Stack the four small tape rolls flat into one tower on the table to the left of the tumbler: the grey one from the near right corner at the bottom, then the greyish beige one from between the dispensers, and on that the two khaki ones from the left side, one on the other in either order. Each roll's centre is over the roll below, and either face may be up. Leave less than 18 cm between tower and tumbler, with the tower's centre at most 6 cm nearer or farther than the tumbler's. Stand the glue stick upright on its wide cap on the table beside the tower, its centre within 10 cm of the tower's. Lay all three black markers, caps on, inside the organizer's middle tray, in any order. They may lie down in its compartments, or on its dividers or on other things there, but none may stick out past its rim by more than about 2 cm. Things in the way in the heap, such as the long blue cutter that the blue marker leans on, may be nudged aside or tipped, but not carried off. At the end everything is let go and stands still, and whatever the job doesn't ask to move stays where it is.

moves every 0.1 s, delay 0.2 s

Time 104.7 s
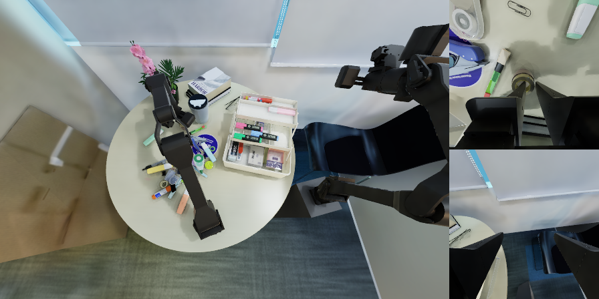C565 R617593358511564576599503483086 L451654358505600508415500553017

L500490500
L500490500
L501488500
L500486499
L501489499
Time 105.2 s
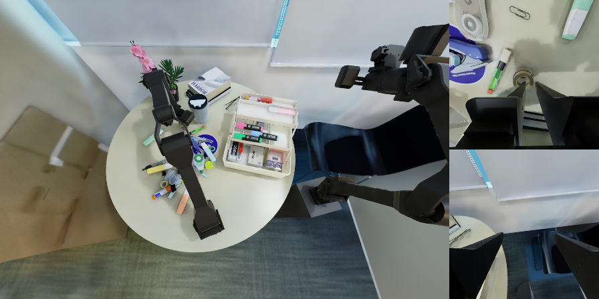C565 R617593358511564576599503483086 L451650358505600509415500553017

L501490499
L501489498
L500492499
L499497499
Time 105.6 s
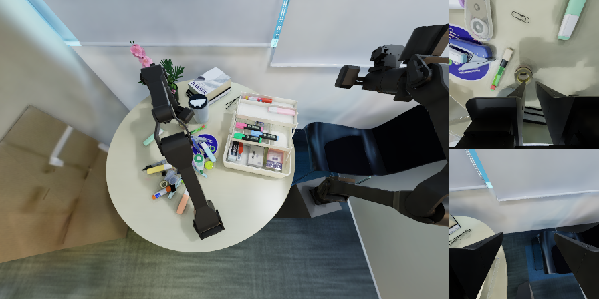C565 R617593358511564576599503483086 L451646357505600508415500553017

hold
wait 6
L499501498
L495499494500498500500
L488499488500496500500
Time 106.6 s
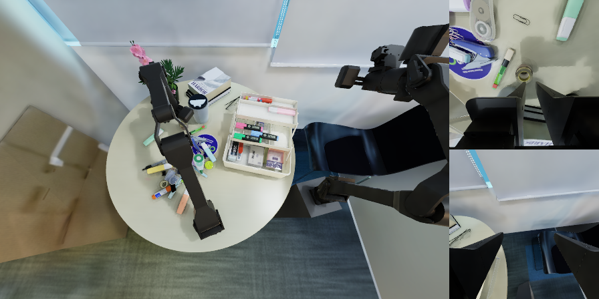C565 R617593358511564576599503483086 L451644357505600508415500553017

L482497480500494500500
L478497474500493500500
L475498467499491500500
L475498461500490500500
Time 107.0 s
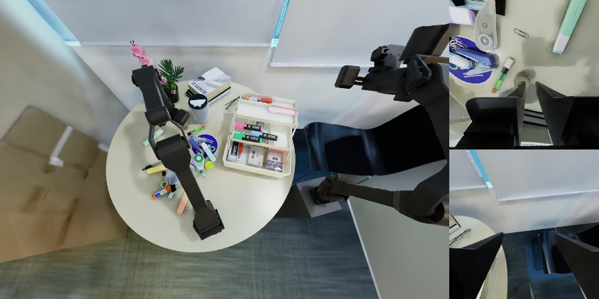C565 R617593358511564576599503483086 L446643351504600509412500548017

L476499455500490500500
L478501450500489500500
L482502446500488500500
L486505443500487500500
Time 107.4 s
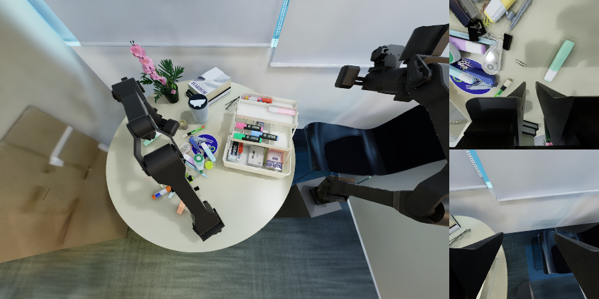C565 R617593358511564576599503483086 L436642335503600509406500535017

L491507443500487500500
L496509443500488500500
L501510446500489500500
L505512449500489500500
